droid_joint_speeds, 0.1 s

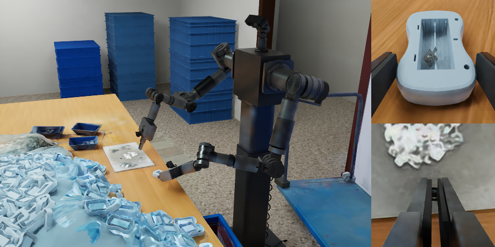R joints 146 -91 -114 -62 13 94 22, 621 -183 38, 38 0 -93, -1 -100 0, 4. L joints -107 -84 113 -88 -56 59 53, 584 144 21, 33 -80 -51, -92 -38 0, 51. Camera 1038 1672 867, -33 -88 -34, -94 35 0

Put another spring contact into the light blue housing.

[0.08, -0.20, -0.12, 0.24, 0.05, -0.22, -0.19, 1.00, 0.00, 0.00, 0.00, 0.00, 0.00, 0.00, 0.00, 0.55]
